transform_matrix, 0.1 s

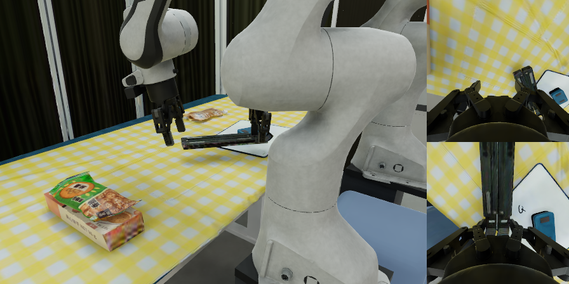R 320 -111 63, 0 1 -100, 80 -60 0, 58. L 412 145 109, -17 -15 -97, 47 -88 6, 85. Camera -184 667 412, 61 -69 -38, -75 -66 0
right matrix: 0.596 0.803 0.000 0.320 0.803 -0.596 0.005 -0.111 0.004 -0.003 -1.000 0.063; gripper: 0.058
left matrix: 0.868 0.468 -0.167 0.412 0.446 -0.882 -0.151 0.145 -0.218 0.057 -0.974 0.109; gripper: 0.085

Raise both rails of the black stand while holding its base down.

right matrix: 0.575 0.818 -0.002 0.314 0.818 -0.575 0.003 -0.080 0.001 -0.004 -1.000 0.058; gripper: 0.017
left matrix: 0.785 0.588 -0.192 0.412 0.554 -0.807 -0.207 0.153 -0.277 0.056 -0.959 0.106
